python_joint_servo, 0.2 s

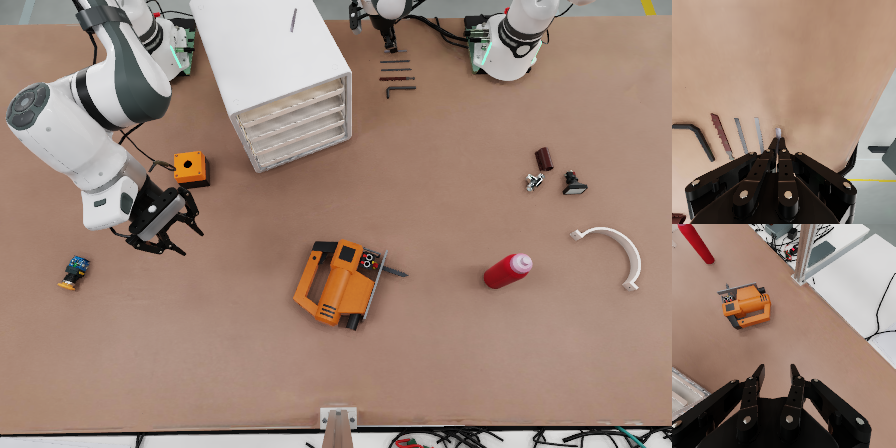R joints 4 12 15 -114 14 145 -44, 630 -281 257, 23 30 -93, 79 -61 0, 45. L joints -58 17 -38 -148 14 141 -20, -65 193 22, -1 34 -94, -100 -2 0, 6. Camera 868 15 1010, -34 -1 -94, 1 100 -1
right.servo_j([0.064, 0.218, 0.264, -1.993, 0.245, 2.523, -0.775])
right.gripper.move(0.045)
left.servo_j([-1.019, 0.302, -0.668, -2.592, 0.246, 2.465, -0.352])
left.gripper.move(0.006)

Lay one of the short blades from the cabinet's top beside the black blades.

left.servo_j([-1.031, 0.319, -0.659, -2.575, 0.257, 2.450, -0.363])
left.gripper.move(0.000)
